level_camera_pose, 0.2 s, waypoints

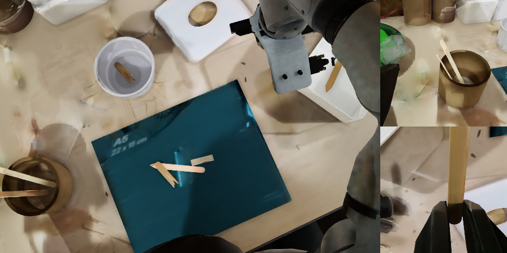R 65 747 210, -3 100 5, -97 -2 -24, 9. L -320 674 -124, -9 25 96, 99 -3 11, 82. Camera 856, -7 99 11, 100 7 0
R516687302497600505403498476009 L420668219491525596599497511082

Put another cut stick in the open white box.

R525687303498600503401499490000 L420668219491525596599496510082
